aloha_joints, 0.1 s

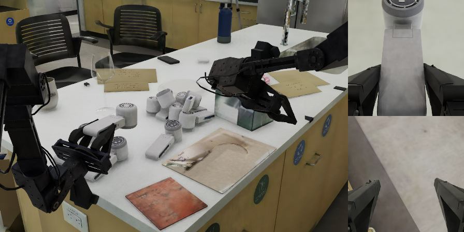R joints 24 40 -20 -54 90 107, 503 -252 191, 13 -82 -55, -96 -24 14, 62. L joints 1 50 21 34 -96 169, 520 182 180, 76 -55 35, 59 81 -1, 44. Camera -285 107 577, 90 -10 -42, -11 -99 0
[0.016, 0.871, 0.371, 0.594, -1.678, 2.956, 0.70, 0.425, 0.701, -0.357, -0.945, 1.579, 1.859, 0.98]

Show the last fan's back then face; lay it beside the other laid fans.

[-0.015, 0.866, 0.393, 0.510, -1.674, 2.820, 0.00, 0.425, 0.701, -0.357, -0.945, 1.579, 1.859, 0.99]
